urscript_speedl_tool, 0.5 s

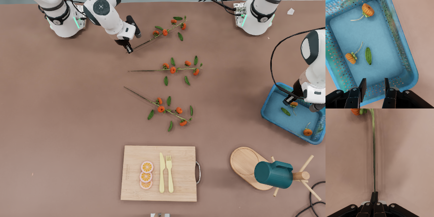R -201 1043 714, 17 98 10, 47 1 -88, 1. L 528 923 365, 4 100 -1, -81 3 -59, 35. Camera 1059, -2 94 34, 100 2 0

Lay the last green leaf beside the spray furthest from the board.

speedl(in_tool([0.000, 0.000, 0.000, 0.00, 0.00, 0.00]), a=5) # right
rq_move(255) # right
speedl(in_tool([0.047, -0.034, 0.001, 0.00, 0.00, -0.11]), a=5) # left
rq_move(153) # left
